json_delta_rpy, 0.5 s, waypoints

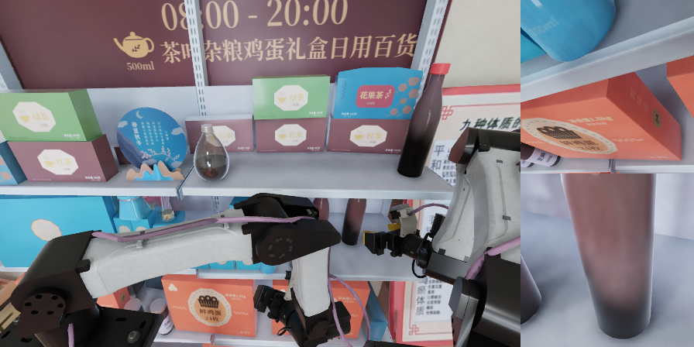R 430 -301 -178, 82 49 -28, 49 -87 -7, 94. L 281 -6 -310, 77 43 -46, 17 -84 -51, 87. Camera -152 -37 311, 87 13 -47, 13 -99 -3

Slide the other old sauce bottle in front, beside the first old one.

{"right": {"position": {"x": 81.5, "y": 41.9, "z": -12.7}, "rotation": {"roll": -1.8, "pitch": -2.9, "yaw": 0.5}}, "left": {"position": {"x": 0.1, "y": 0.0, "z": 0.3}, "rotation": {"roll": 0.1, "pitch": -0.1, "yaw": 0.0}, "grip": 0.91}}
